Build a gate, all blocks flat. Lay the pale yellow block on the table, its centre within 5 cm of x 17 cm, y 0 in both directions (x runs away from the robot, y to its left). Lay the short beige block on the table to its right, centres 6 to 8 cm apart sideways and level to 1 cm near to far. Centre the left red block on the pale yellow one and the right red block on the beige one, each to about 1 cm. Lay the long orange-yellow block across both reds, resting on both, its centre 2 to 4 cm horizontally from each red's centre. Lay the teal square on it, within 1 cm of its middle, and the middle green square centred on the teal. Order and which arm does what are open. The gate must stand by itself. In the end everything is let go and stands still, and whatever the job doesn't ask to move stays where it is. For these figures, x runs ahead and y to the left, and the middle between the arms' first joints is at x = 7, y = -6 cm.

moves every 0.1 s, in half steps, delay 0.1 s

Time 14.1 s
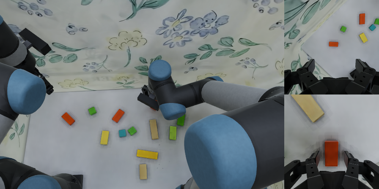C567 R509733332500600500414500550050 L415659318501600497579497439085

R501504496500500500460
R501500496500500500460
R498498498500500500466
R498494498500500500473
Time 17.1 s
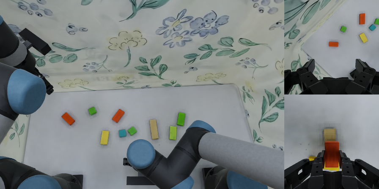C567 R495725259500600500400500496026 L415659318501600497579497439085

R504502489
hold
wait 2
R500508498
R498514500
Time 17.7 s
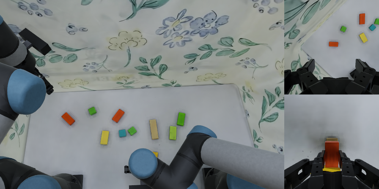C567 R495725258500600500400500495026 L415659318501600497579497439085

R498518500
R498518500
R498512498
R498510500
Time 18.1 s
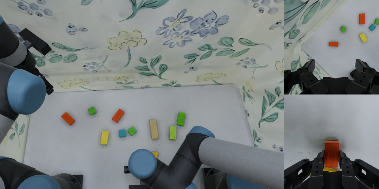C567 R495728258500600500400500495026 L415659318501600497579497439085

R500510500
R500510500
R500506498
R500502500500500500524
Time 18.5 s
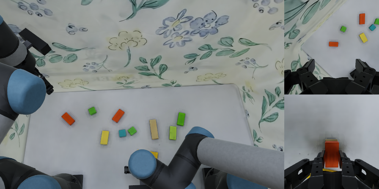C567 R495729258500600500400500495026 L415659318501600497579497439085

R500500500500500500524
R500498500500500500524
R500496500500500500517
R500486500500500500506
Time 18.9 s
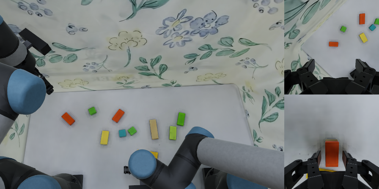C567 R495729258500600500400500495050 L415659318501600497579497439085

R498478500
R498472502
R498474502
R498482502
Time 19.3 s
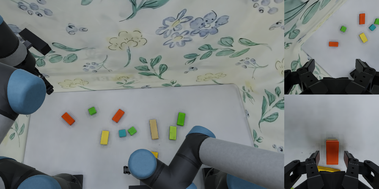C567 R496725258500600500400500495050 L415659318501600497579497439085

R498490502
R495496503
R495496503
R496498501
R498498502
hold
R488496510
R457492533500504500500
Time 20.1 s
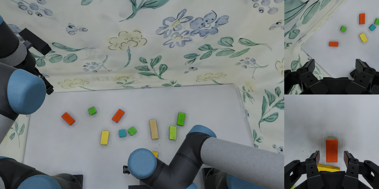C567 R495724258500600500400500495050 L415659318501600497579497439085

R414488567500506500500
R378490597500510500500
R358500616500512500500
R357514622498514498500
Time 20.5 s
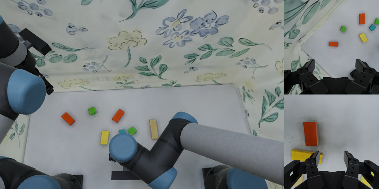C567 R475722273499600500400499500050 L415659318501600497579497439085

R368526616498514498500
R394530596498512498500
R433526563500508500500
R470514529
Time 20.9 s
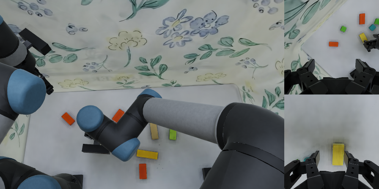C567 R455726291500600500400500507050 L415659318501600497579497439085

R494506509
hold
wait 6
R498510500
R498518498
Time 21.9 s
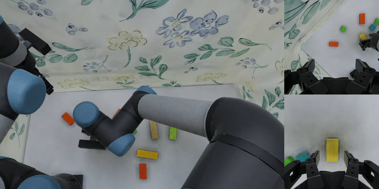C567 R454727292500600500400500508050 L415659318501600497579497439085

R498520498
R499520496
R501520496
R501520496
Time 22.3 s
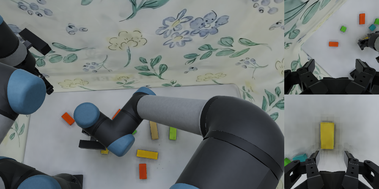C567 R454730292500600500400500508050 L415659318501600497579497439085

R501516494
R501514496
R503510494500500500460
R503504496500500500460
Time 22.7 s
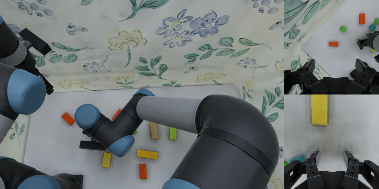C567 R453733292500600500400500508049 L415659318501600497579497439085

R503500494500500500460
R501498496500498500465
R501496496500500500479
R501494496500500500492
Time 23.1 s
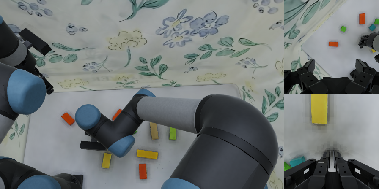C567 R454733292500600500400500508001 L415659318501600497579497439085

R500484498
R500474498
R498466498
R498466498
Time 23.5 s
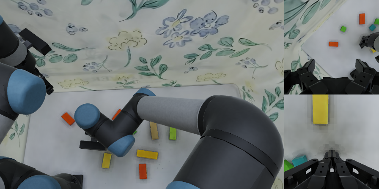C567 R454730292500600500400500508001 L415659318501600497579497439085

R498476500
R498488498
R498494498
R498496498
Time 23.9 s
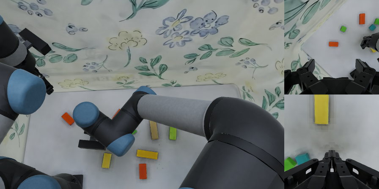C567 R454727292500600500400500508001 L415659318501600497579497439085

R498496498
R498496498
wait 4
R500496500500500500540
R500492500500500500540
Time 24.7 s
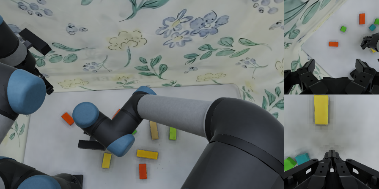C567 R454727292500600500400500508001 L415659318501600497579497439085

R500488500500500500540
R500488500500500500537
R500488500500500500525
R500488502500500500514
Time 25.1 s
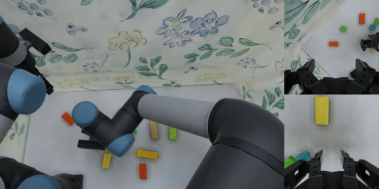C567 R454725292500600500400500508048 L415659318501600497579497439085

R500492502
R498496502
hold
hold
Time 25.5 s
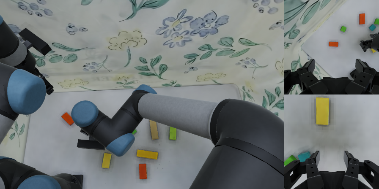C567 R454724292500600500400500508050 L415659318501600497579497439085

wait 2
R505506450
R522518360500504500500
R533522323500506500500
R524514382
R509504465
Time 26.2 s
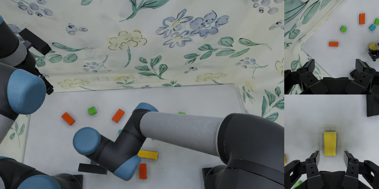C567 R458727268500600500401500511050 L415659318501600497579497439085

hold
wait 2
R500510500
R498520498
R498520498
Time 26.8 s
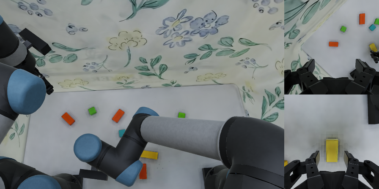C567 R458728268500600500401500511050 L415659318501600497579497439085

R500520498
R502520498
R502524498
R502520498
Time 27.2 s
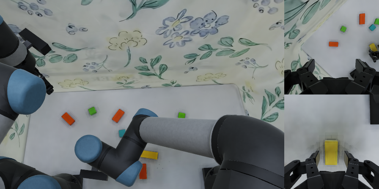C567 R457731268500600500401500511050 L415659318501600497579497439085

R502516498
R502510498500500498460
R502506498500500498460
R502504498500500498460
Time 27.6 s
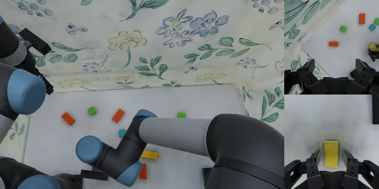C567 R457732268500600501401500511034 L415659318501600497579497439085

R502502498498500500466
R502500498498500500473
R502498498498500500473
R502488498500500500473
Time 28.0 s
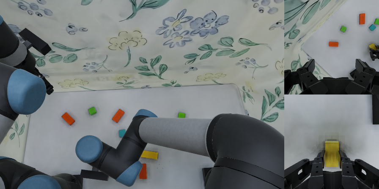C567 R457732268500600500401500511026 L415659318501600497579497439085

R500478498
R500470500
R500468500
R500478502
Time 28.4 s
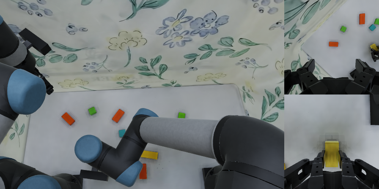C567 R458728268500600500401500511026 L415659318501600497579497439085

R498488502
hold
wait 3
R527500487500494500490
R587502457500482500490
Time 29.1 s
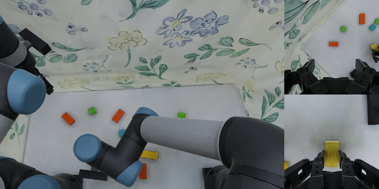C567 R458727267500600500401500510026 L415659318501600497579497439085

R641508431500470500490
R632508437500472500490
R571506467500484500490
R520502492
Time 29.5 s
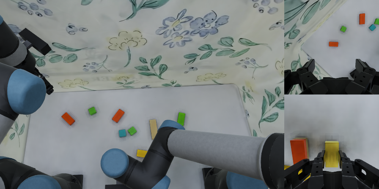C567 R479728257500600500400500494026 L415659318501600497579497439085

hold
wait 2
R500508500
R500514500
R498520500
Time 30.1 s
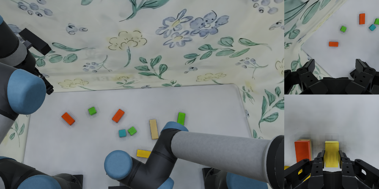C567 R479729257500600500400500494026 L415659318501600497579497439085

R500520500
R500514498
R502512498
R502512498
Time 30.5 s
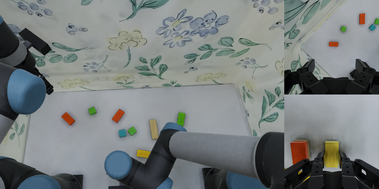C567 R479731257500600500400500494026 L415659318501600497579497439085

R502512498
R502508498
R502504498500500500524
R502502498500500500524
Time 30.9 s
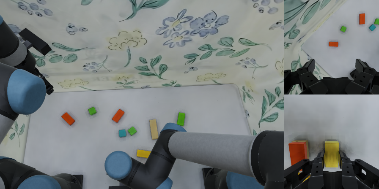C567 R479732257500600500400500494026 L415659318501600497579497439085

R502500498500500498524
R502498498500500498517
R502488498500500500506
R500480498
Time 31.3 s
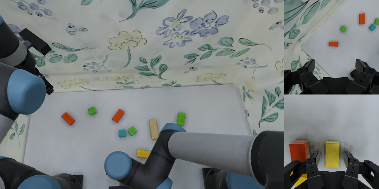C567 R479732257500600500400500494050 L415659318501600497579497439085

R500474500
R500474500
R500482500
R498490500
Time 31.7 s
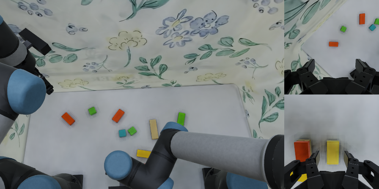C567 R479728257500600500400500494050 L415659318501600497579497439085

R498496502
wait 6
R498496512
R498482544
R499460591
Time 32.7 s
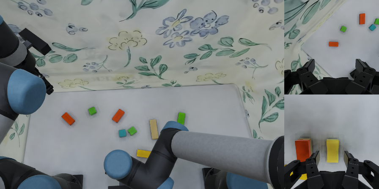C567 R479727259500600500400500494050 L415659318501600497579497439085

R509438638
R525420670
R550404690
R577392696
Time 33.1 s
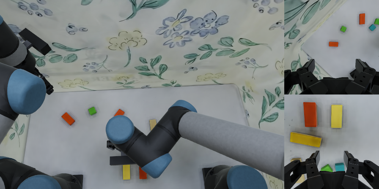C567 R483713287500600500400500494050 L415659318501600497579497439085

R603386688
R621386667
R625394635
R619408604
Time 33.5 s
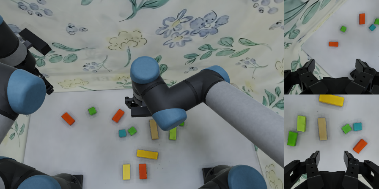C567 R503693318500600500400500494050 L415659318501600497579497439085

R598428573
R565454543
R529480518
R507496505
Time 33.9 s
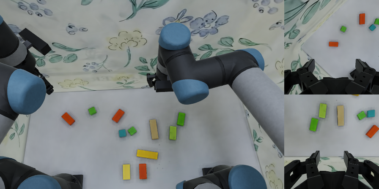C567 R516683328500600500400500494050 L415659318501600497579497439085

hold
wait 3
L500520502
L499572504502502500500
L498634500502504502500
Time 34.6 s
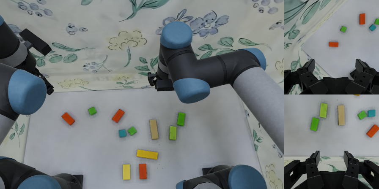C567 R516683328500600500400500494050 L415662319501600497579498439085

L494670491504506503500
L490664480502504502500
L490618480502504500500
L494556487
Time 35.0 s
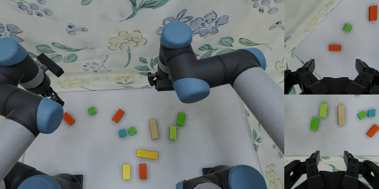C567 R516683328500600500400500494050 L413691316500600499578500437085

L499514496
hold
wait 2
L500512502
L501538506
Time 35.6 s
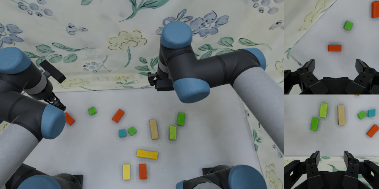C567 R516683328500600500400500494050 L413692316500600499577500436085

L502576509
L501606506500502500500
L496622497500504500500
L492622486
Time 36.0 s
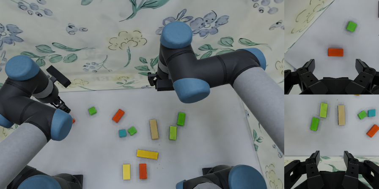C567 R516683328500600500400500494050 L413709317500600499576500436085

L488608477500504500500
L488586475
L489554482
L494526489
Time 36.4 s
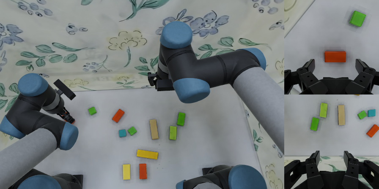C567 R516683328500600500400500494050 L412725313500600500575500434085

L497506495
hold
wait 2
L500510500500500500495
L502518502502500500495
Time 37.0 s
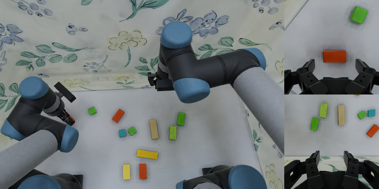C567 R516683328500600500400500494050 L411726313500600500575500434085

L502524502
L502524502
L500516500
L500516500
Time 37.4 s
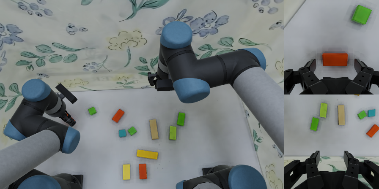C567 R516683328500600500400500494050 L412730313500600500575500434080

L500516500
L500520500
L500516500
L500512500
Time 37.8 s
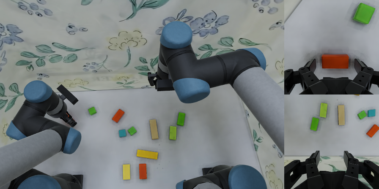C567 R516683328500600500400500494050 L412733313500600500575500434080

L500506500498500500460
L500502498498500500460
L500500498500500500460
L500500500500500500460
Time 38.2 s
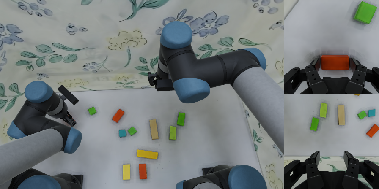C567 R516683328500600500400500494050 L412734313500600500575500434054

L500492500500500500460
L500494500500500500460
L500480500500500500460
L502476502
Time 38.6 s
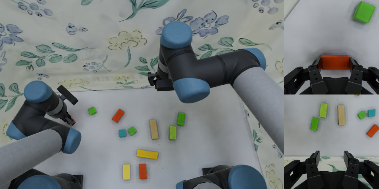C567 R516683328500600500400500494050 L411732313500600500575500434054

L502468502
L502470502
L502480502
L501490504
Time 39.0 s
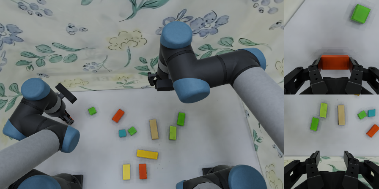C567 R516683328500600500400500494050 L411728313500600499575500434054

L501498504
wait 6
L506500499
L521500498500504500490
L542498496500510500490
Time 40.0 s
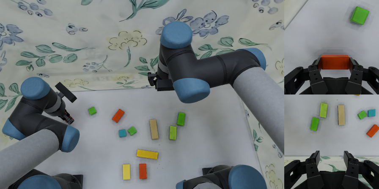C567 R516683328500600500400500494050 L413727313500600500575500434054

L562498493500516500490
L582498487500520500490
L598498478500522500490
L610496466500526500490
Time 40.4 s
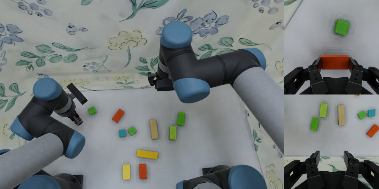C567 R516683328500600500400500494050 L426727312500600500567500426054

L616496455500528500490
L619498443500530500490
L619498431500532500490
L615498418500534500490
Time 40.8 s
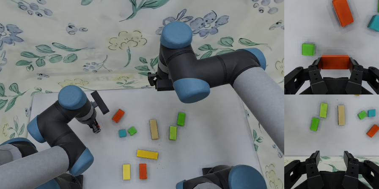C567 R516683328500600500400500494050 L448726302500600500552500415054

L609498408500534500490
L598500400500534500490
L585500396500532500490
L571500393500532502490
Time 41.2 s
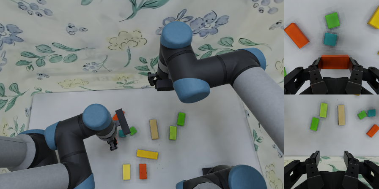C567 R516683328500600500400500494050 L467726285501600500533500406054

L556502395500530502490
L545502401500528502490
L533502411500526500490
L525500423500522500490
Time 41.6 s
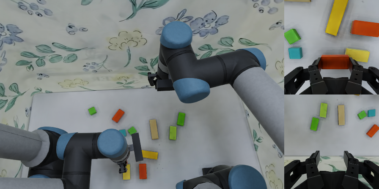C567 R516683328500600500400500494050 L477726267500600500515500401054

L514502435500518500490
L507502450500512500490
L502502470500508500490
L498502487
